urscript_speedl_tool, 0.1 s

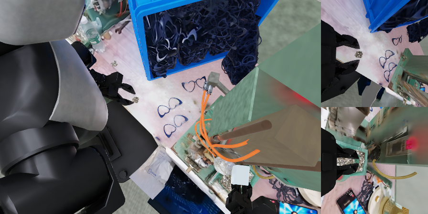R 335 753 -86, 43 69 58, 81 0 -59, 16. L -140 825 284, 62 78 -7, -10 -1 -99, 44. Camera 858, 0 96 27, 100 0 0

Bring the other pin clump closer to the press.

speedl(in_tool([-0.057, -0.040, -0.124, 0.08, -0.20, -0.06]), a=5) # right
rq_move(211) # right
speedl(in_tool([0.009, -0.017, -0.090, 0.00, -0.05, -0.01]), a=5) # left
rq_move(135) # left
